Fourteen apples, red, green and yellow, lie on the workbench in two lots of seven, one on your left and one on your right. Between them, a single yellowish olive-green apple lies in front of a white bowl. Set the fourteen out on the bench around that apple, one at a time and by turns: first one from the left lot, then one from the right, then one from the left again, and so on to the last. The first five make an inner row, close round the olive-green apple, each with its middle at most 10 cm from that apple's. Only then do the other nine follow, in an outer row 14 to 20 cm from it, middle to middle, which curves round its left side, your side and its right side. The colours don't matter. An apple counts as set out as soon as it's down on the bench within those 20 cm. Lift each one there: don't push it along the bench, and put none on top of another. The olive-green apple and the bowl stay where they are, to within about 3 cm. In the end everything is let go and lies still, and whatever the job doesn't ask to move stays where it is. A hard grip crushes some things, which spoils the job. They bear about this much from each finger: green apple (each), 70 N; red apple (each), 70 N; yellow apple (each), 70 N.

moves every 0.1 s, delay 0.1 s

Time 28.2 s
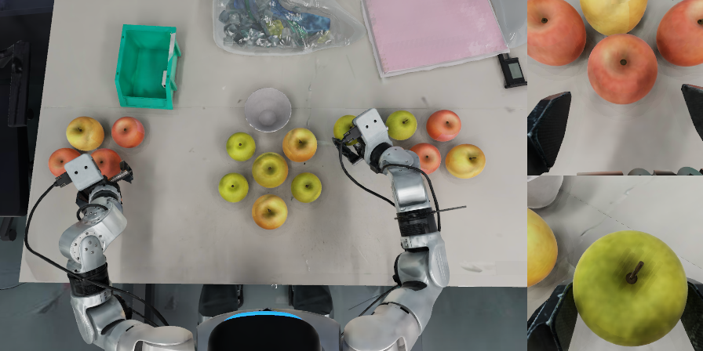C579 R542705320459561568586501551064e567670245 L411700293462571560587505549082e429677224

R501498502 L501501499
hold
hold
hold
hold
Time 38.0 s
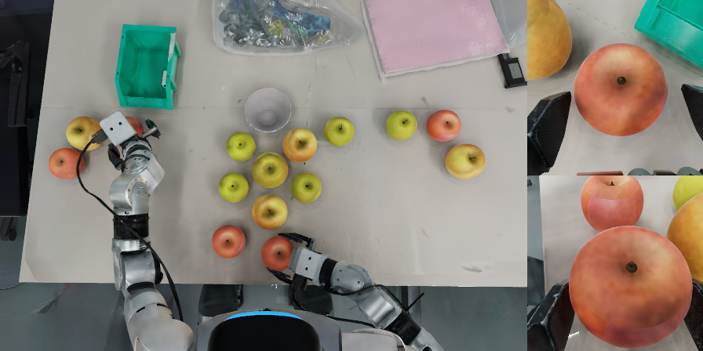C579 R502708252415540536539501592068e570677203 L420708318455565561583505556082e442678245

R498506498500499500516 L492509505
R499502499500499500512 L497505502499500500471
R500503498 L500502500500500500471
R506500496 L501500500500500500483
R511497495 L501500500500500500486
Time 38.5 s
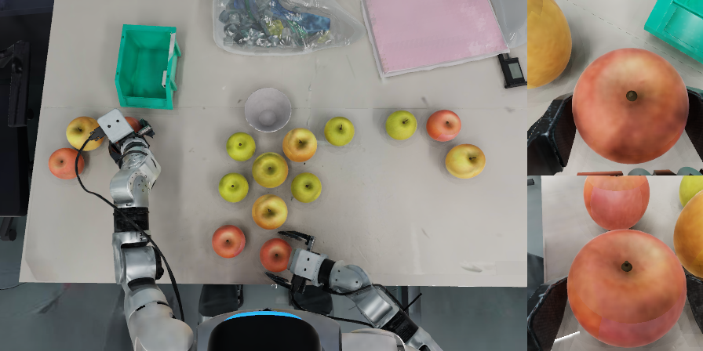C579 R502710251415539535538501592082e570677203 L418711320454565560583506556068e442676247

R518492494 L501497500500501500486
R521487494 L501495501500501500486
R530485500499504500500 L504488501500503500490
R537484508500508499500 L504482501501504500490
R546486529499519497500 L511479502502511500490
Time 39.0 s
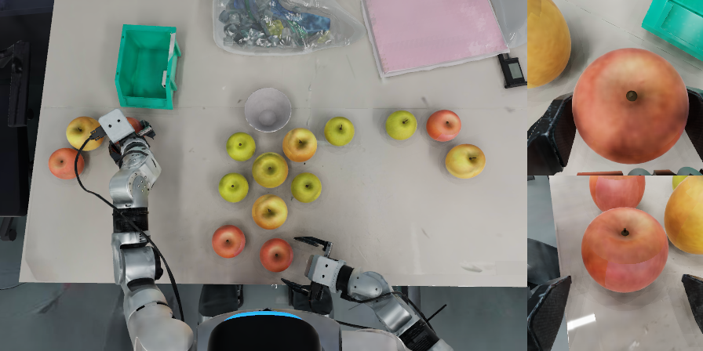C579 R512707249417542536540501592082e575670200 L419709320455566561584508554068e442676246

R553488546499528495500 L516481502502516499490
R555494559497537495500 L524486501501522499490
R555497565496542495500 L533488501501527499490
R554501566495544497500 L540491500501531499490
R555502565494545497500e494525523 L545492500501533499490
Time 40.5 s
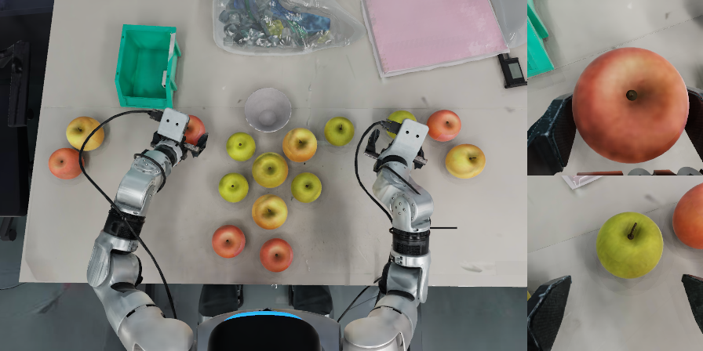C579 R572702315537562569589499454082e563679239 L457706322526566570592505461068e435670245

R503496501 L499495504
R502494502 L499494504
R502494502 L498494504
R501494503 L498494504
R501494503 L498495504
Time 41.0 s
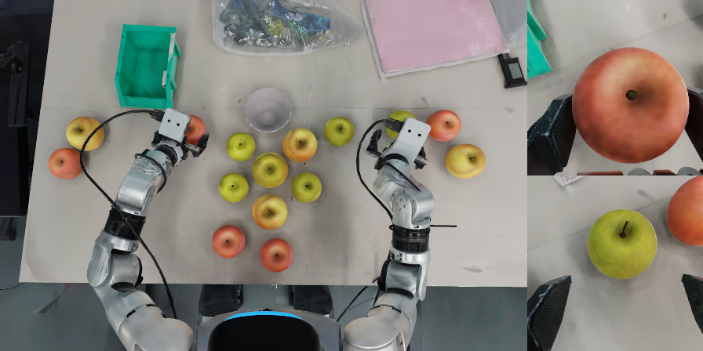C579 R573703315538564567587498452082e562679240 L458706322526566570592505461068e435670245

R500496502 L499496503
L499497502
hold
hold
hold
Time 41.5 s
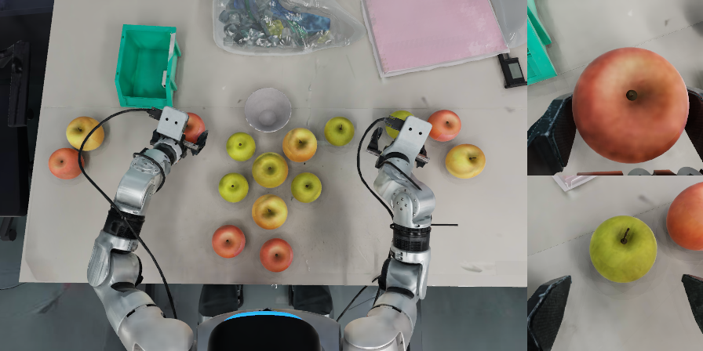C579 R573702316538563567588498452082e562678241 L457705323526565572592505462068e435670245

hold
R503504505 L507503500499505500490
R505508511 L514506500499509500490
R509516519 L516515500499510501490
R513523524 L515524499499510501490
R514523521 L509522499499506501490
R513521516499501497500 L503516500500503502490
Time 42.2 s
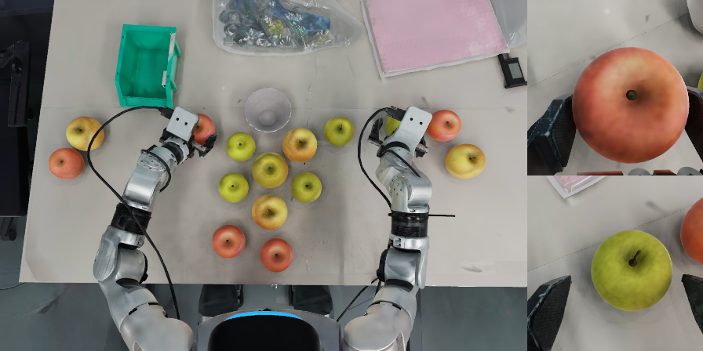C579 R575706323537563568588500452082e561676245 L463709324535565568587504451068e438671247

R508517508 L501509499500501501516
R505511506 L501507499500501501516
R503505502500500498468 L500506498499501501511
R500501501500499499468 L500508496
R499499500500499499480 L498503492
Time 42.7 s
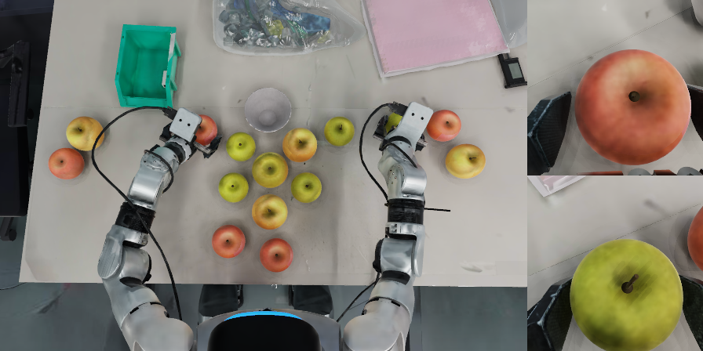C579 R578711326539564567587499450067e559673249 L463711325536564568586505450081e438672247

R499499500500499499488 L497499489
R499496500500499499488 L494491483
R499493500500499499488 L493484480
R497485498501497498490 L482481476499498498500
R494477497502494499490 L473483474498495498500
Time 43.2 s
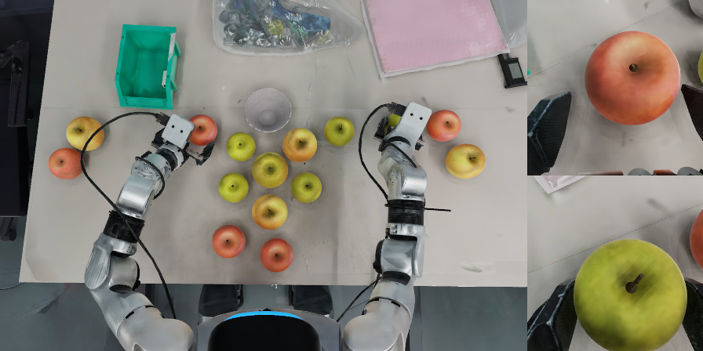C579 R577710325538564567588498452063e560674248 L459707319535565568586507450081e433670242

R484477491502486499490 L456484473498489498500
R474479487503480500490 L445485474498484498500
R463484477503474500490 L437487473498480499500
R454485472503470501490 L435485475499478499500
R452488471503471501490 L433484476500477498500
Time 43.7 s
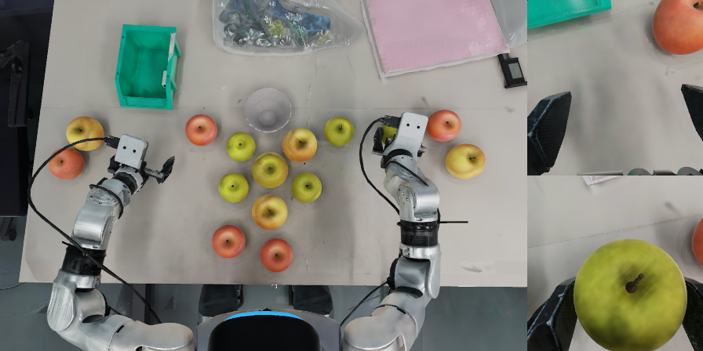C579 R569704318522563574597497474063e566675240 L435702307519568571595506469081e423664229

R454493471502473501490 L432485476500475498500
R462498476502479501490 L428489477501473498500
R470502480501484501490 L426491477501471499500
R480502487501490501490 L432499483503475500500e500505490
R488501493502494501490 L440505489504478500500e502510498
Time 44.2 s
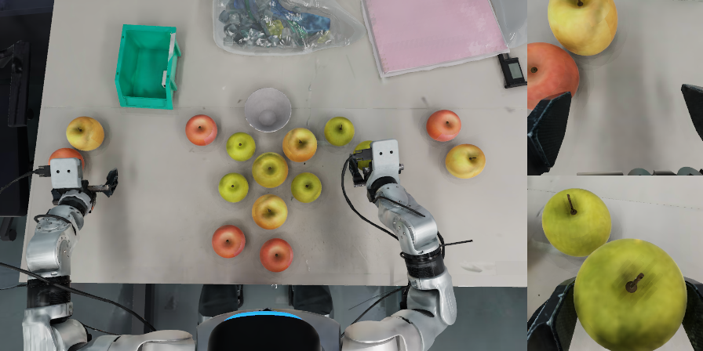C579 R553704306495563578600499508063e571676230 L405699295492568573600504507081e420659218

R495500497 L454509492502485502500
L466509492500490502500
R502498501 L482509493499495502500
R503498501 L491508493498497501500
R503499501 L495505494
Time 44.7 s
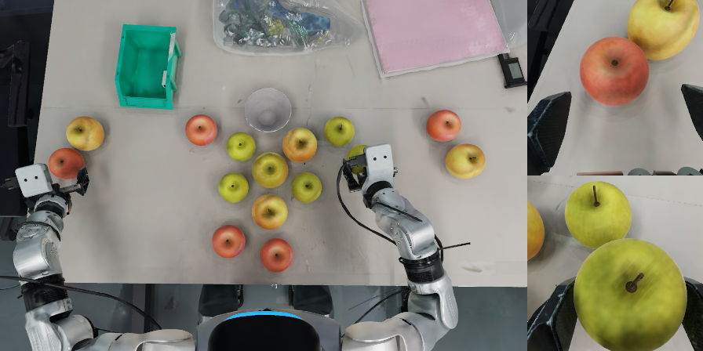C579 R550704305490562578599500512063e572676228 L390700294479564574597504524081e421662219

R503499501 L496505494497499500500
R502499501 L496505494497499500500
L496505493497499501500
L497503495
L498502497
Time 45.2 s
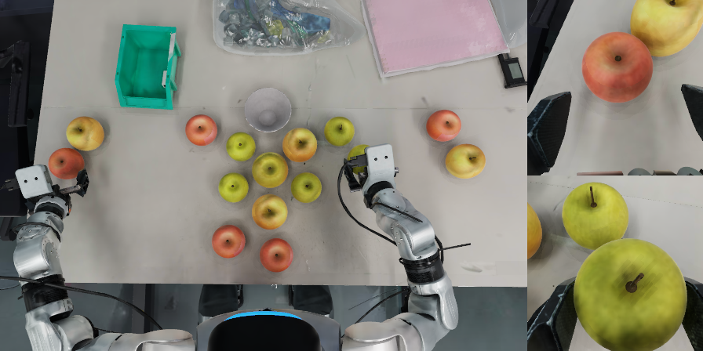C579 R550704305491562578599500511063e572676228 L390701293478565573597504525081e421662219

hold
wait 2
R494502497499498499490 L498502504
R488505493499495499490 L497504507
R485514491498494500490 L494511514
R484522490498494500490 L493520519
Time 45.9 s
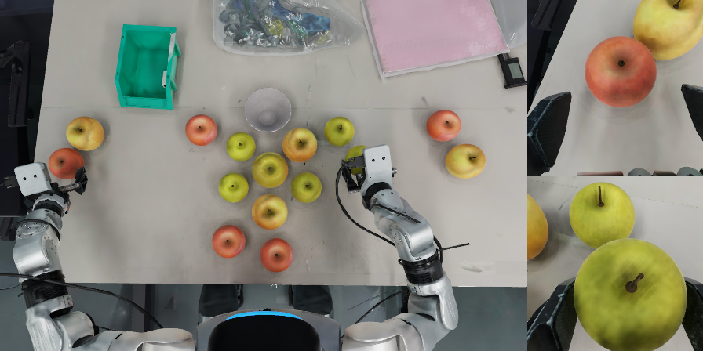C579 R548705304489562578599499514063e571677228 L389701295478564573597505525081e421663221

R489519495499496500490 L492523519
R495515497 L491526513497499501500
R498510499499499500521 L493521508497500501500
R498507499499500500521 L495516506
R499505499499500500514 L497512502
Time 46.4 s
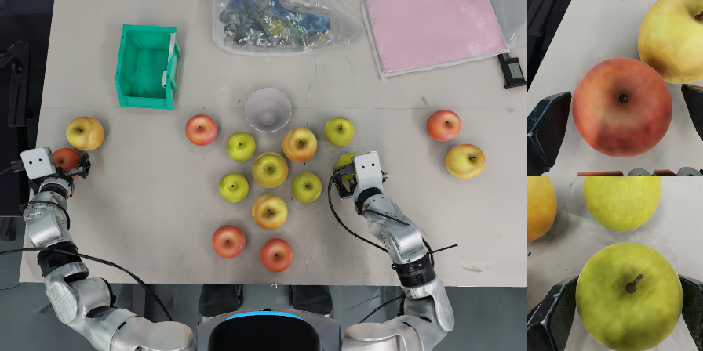C579 R545710302486562577598499518074e570678226 L386708304478564574597504526081e425666234

R499505498 L499508501
R500502494 L501505500499501501472
R501499490 L503503500499501500472
R502491483 L504502501499501500484
R503484478 L504502501499501500488
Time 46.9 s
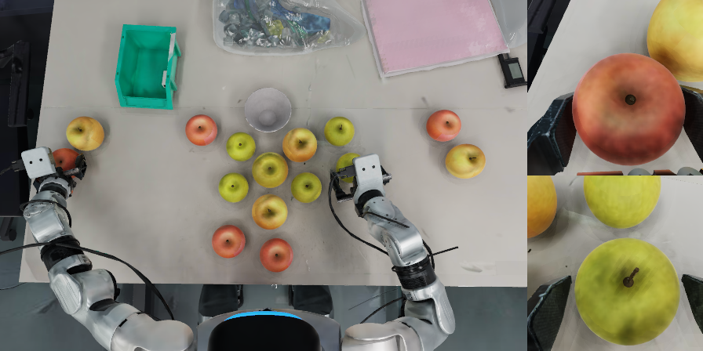C579 R546710301487562577598499518082e571678224 L385710304477565573597505526067e427665236

R511480474 L504496500499501500488
R520477473500498501500 L504491499500502499488
R536481478500502501500 L515482493499506499490
R547482486501506502500 L523474489500510499490
R558487496502512503500 L549472493501516499490
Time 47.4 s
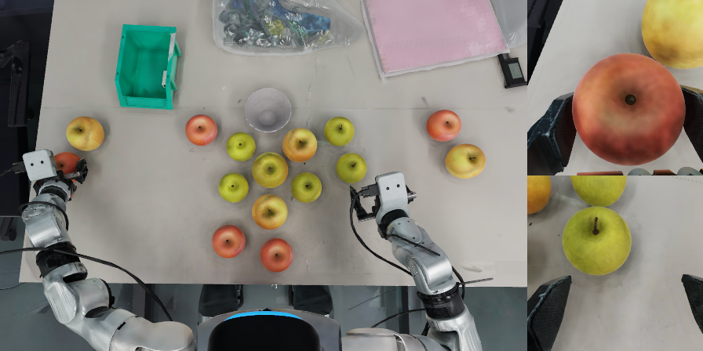C579 R557702290489563577599497516082e577671214 L387709300480568570597507522067e425665232

R565491501503516502500 L570473502503520497490
R569496503503518501500 L584478508503520497490
R572498502502519500500 L585480511504518498490
R571500501502519500500 L585485510506515499490
R570502500502519500500 L584493506506514499490
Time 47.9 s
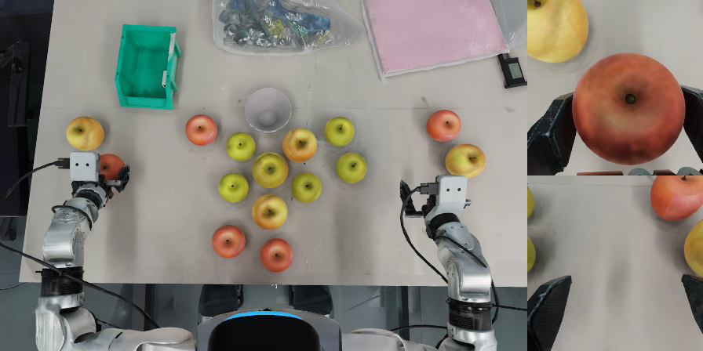C579 R584698290505559581600500493082e579667209 L418703300500569572600505494067e422664222

R560504503502515499500 L575498504505510499490
R551507505501512499500 L566502503504508500490
R534508504500507499500 L546502502503504500490
R523510500498505500500 L530502501502502500490
R512508497498502499500 L514499501
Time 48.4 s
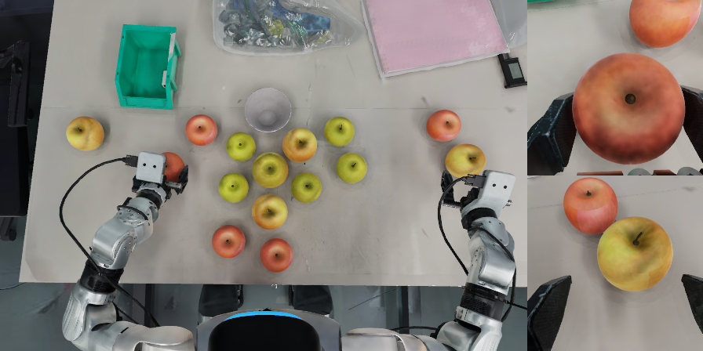C579 R605699294520554582597501476082e579667214 L447704301511566574598505481067e426673225

R507505496 L507497502e505507501
R503504496 L502495502
R503504496 L500493503
R502504497 L498492504503499500490
R502504496 L499494503503499500490
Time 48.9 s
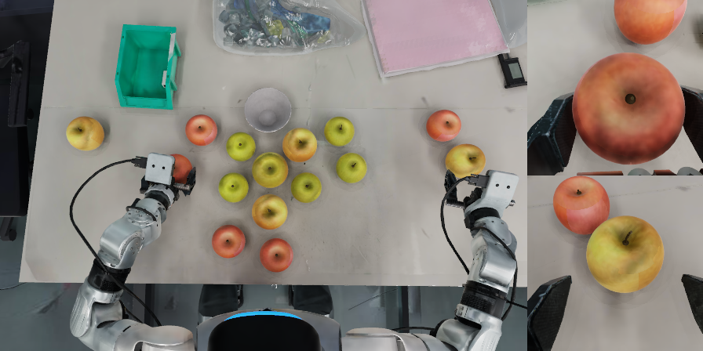C579 R607700294521554581597500475082e579667215 L450705300512567574598504480067e428675225

R502503497 L499495503
R501502498 L499496502
L500498501
hold
hold
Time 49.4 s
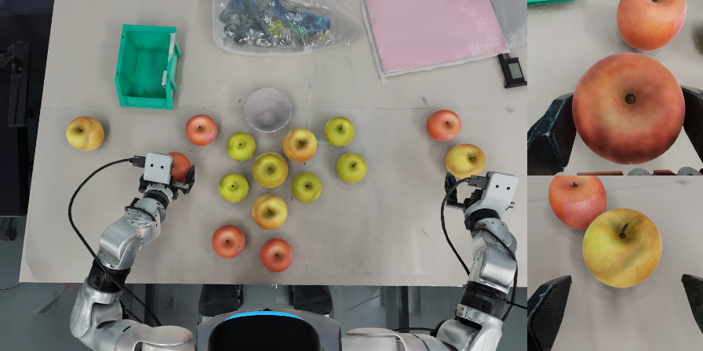C579 R607701293521556580597500474082e579667216 L449704301512565575598505481067e428675225

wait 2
R501503507 L506501501
R501506513 L512503501
R504514522 L516510501
R505521526 L517516500
R506523522 L511515500
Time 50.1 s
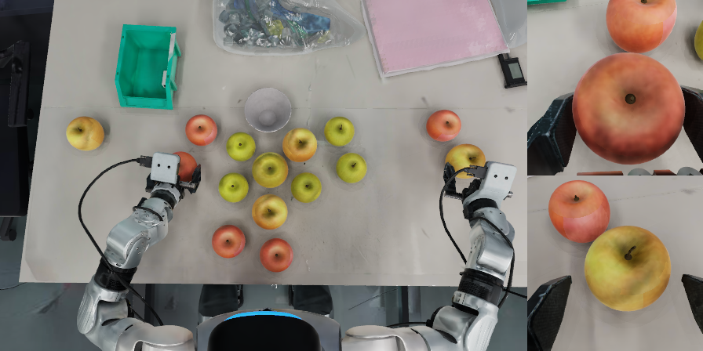C579 R607702300521554582597501475082e578668222 L453706301512565575598504481067e429677226

R507522514497500499500 L504512501
R504517507497500499500 L500508500499500501516
R502512504 L501507499499500501516
R499507501498499499479 L502505499499500500512
R498503500499499500479 L501505498
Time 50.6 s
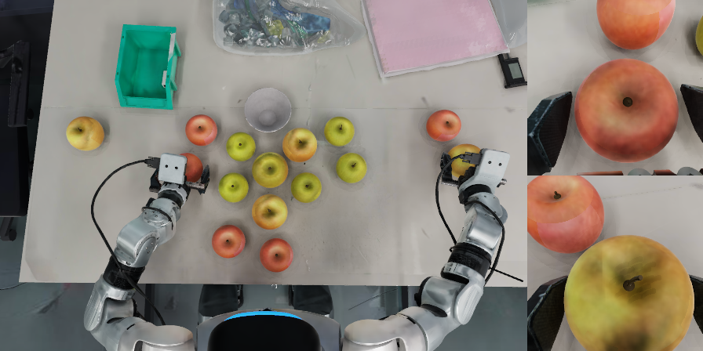C579 R609708306522556580596501474078e575669232 L455708302511564576598505482081e431679226

R497502500499499500488 L500503494
R497501500500499500489 L500500491
R496496500500498500489 L500493487
R495490500500497500489 L499488484
R482481495500488500490 L499487482
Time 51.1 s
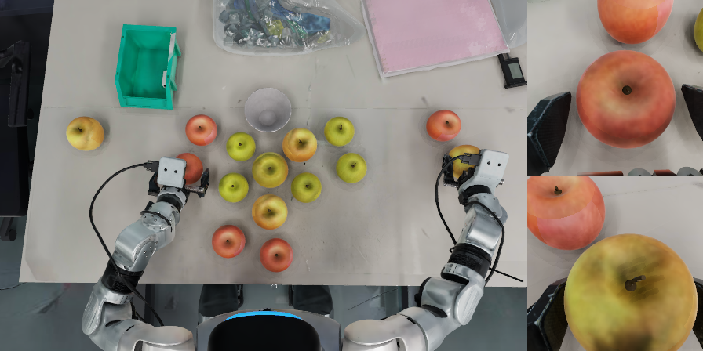C579 R609708305521557580597500475073e576669231 L454707299510564576598506482082e430678224

R468474492502479501490 L500486482
R447471487503467501490 L492482483
R430476484503459503490 L485479482500500500500
R423481478503457502490 L470480490501496499500
R422482477504458502490 L461481498503492498500
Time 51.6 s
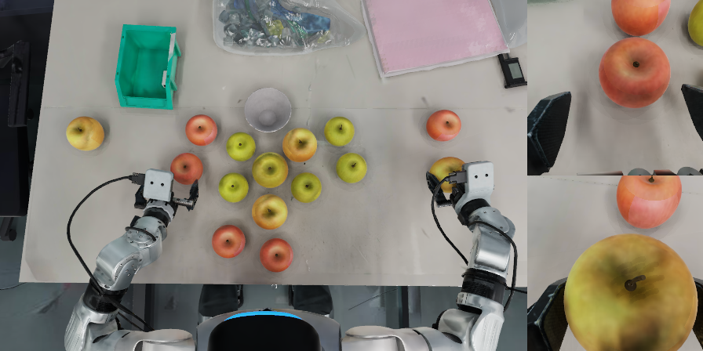C579 R592702296489560580599500514073e580665219 L449700292509564576598507483082e426674218

R423484474505460502490 L448489512505484498500
R424486472504461502490 L441496520505478499500
R426490469504463502490 L437504526505474500500
R428493467503464501490 L436509527505472501500
R429499463502465502490 L437513526505472502500
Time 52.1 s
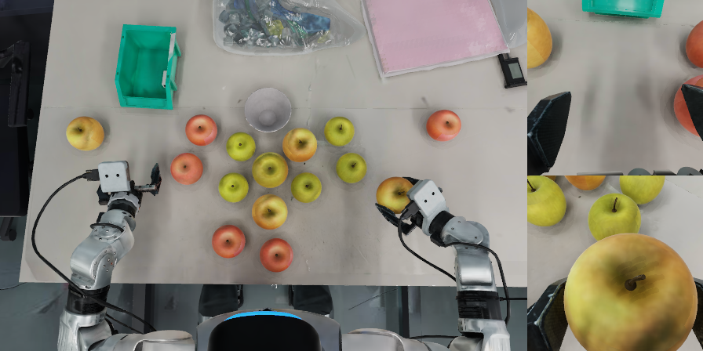C579 R559698282445557561575501567073e581661212 L427696298489558581599504510082e425673217

R431502461502466501490 L439516523503473502500
R440506464502472502490 L447515518502477503500
R448508467501477502490e496512500 L455514514502481503500
R463508476501485502490 L469511509501487503500
R474507483500490501490 L479507506500491502500
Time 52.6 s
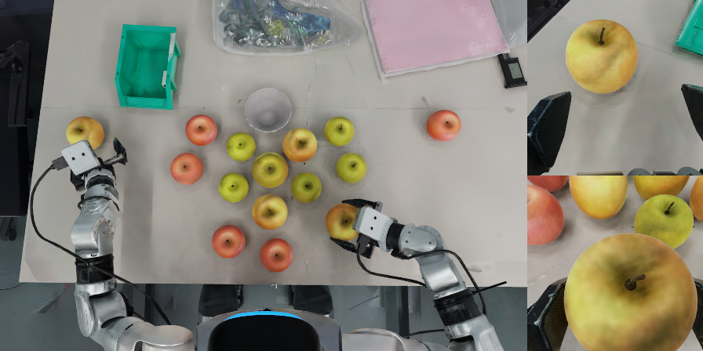C579 R533700267423555533540500592073e581662211 L405701307460552576589504545082e429677227

R487504491500495500490 L490504502499496502500
R493501496 L496503500
R496500498
R497500499
R497499499
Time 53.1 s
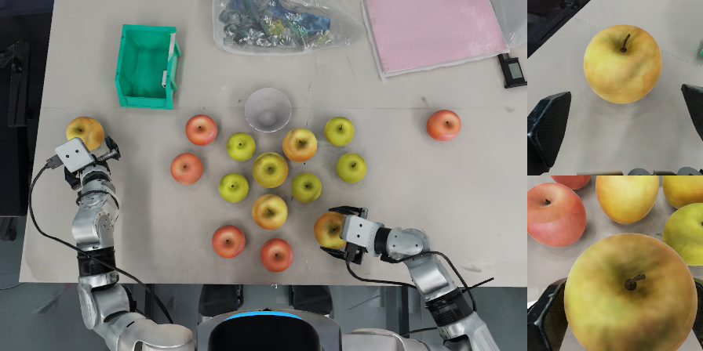C579 R528702264422556527533501594073e580664211 L401702308455551573587505550082e430677229

R497499499
R497499499
hold
hold
hold
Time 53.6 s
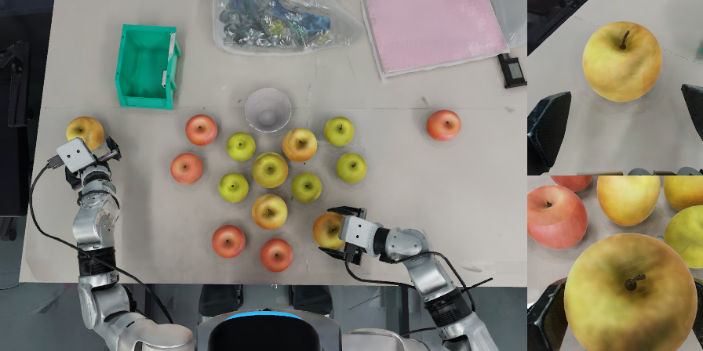C579 R528701264421555527533501594073e580664211 L401702308455551573587506550082e430677230

hold
R496501498500499501490 L497501504
R492503495500498501490 L495502508
R486508490500496500490 L491507515
R481511488501494499490 L488511520
R483515489500494499490 L487515519
R488517491500496499490 L488518515
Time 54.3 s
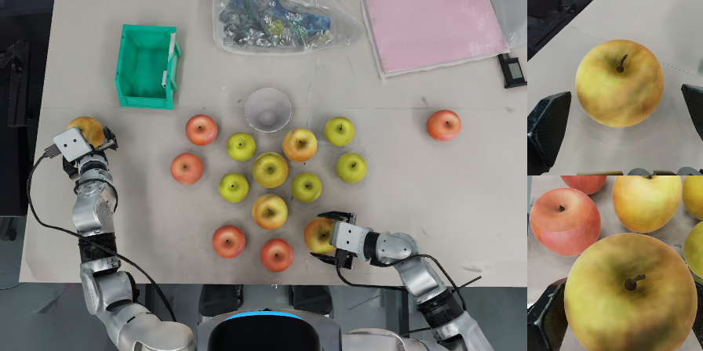C579 R522704260419554524528501596073e579666211 L398703315455550574587505550082e432675236

R495515494 L491514510
R498512497 L493513506
R500507499500499499514 L496508504
R500505499500499499511 L499505503
R500503499500499499508 L501503501500501500478
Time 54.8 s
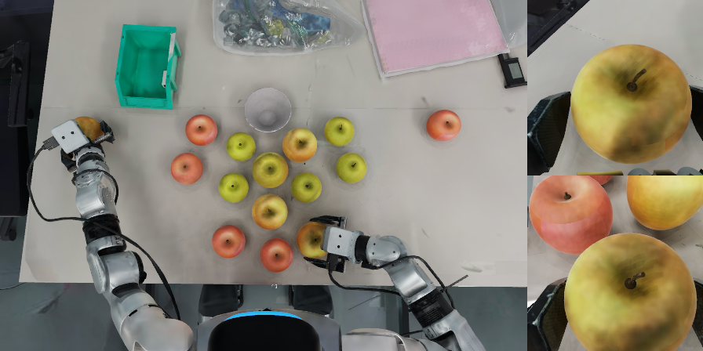C579 R520708259419554522526500597078e578669211 L395708319454551573586506551082e436672244

R501503499 L503500501500501500478
R505500499 L503499501500501500487
R509497498 L503499502500501500488
R514492498 L503496501500501500488
R515489498 L502493501500501500488
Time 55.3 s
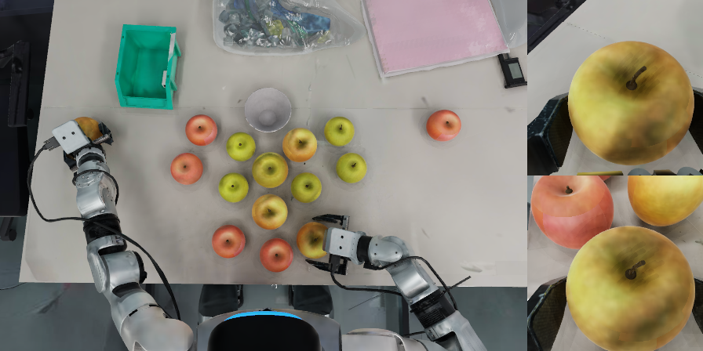C579 R522708258419555521525500597082e578668211 L395708319455551573587506550072e435672244

R516487498 L506486499501505500490
R516486499 L508480497502508501490
R525485505500506501500 L520476489504520501490
R533484511500511501500 L533475484505530500490
R546487527500524501500 L547478476505537499490
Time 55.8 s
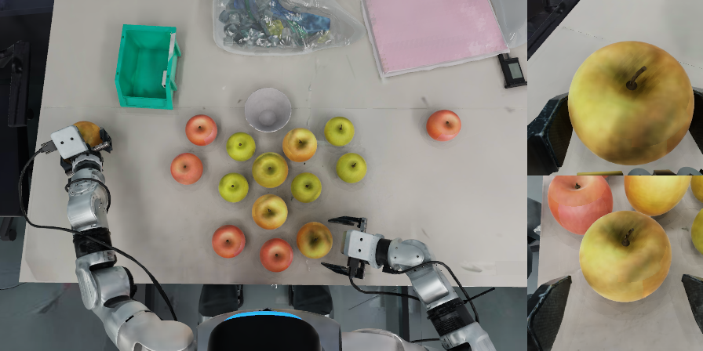C579 R530703257420555523529501596082e580662208 L398705314465552578593508536072e430672235

R555489541502533501500 L557478474506539497490
R560494553502544502500 L557477471506538497490
R561498558502549502500 L556479470506536497490
R561502559502552503500 L554481468506533498490
R562503558502552503500 L552483466505531498490
